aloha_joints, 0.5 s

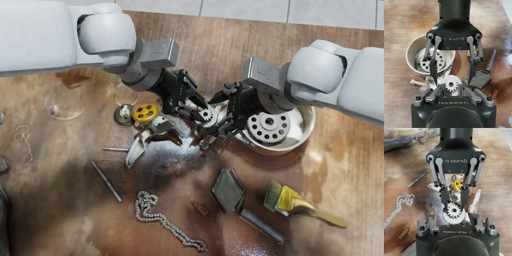R joints -139 -64 71 95 76 -8 -27, 447 11 167, 0 57 -82, 100 1 0, 66. L joints 142 51 -77 -97 -69 14 32, 450 19 176, 0 -58 -82, -100 0 1, 27. Camera 99 -18 1032, 35 6 -94, 18 -98 0
[2.482, 0.892, -1.336, -1.685, -1.209, 0.241, 0.554, 0.26, -2.430, -1.118, 1.238, 1.660, 1.335, -0.141, -0.465, 0.65]

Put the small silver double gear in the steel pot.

[2.482, 0.892, -1.336, -1.685, -1.211, 0.242, 0.555, 0.00, -2.440, -1.127, 1.241, 1.651, 1.335, -0.139, -0.455, 0.04]
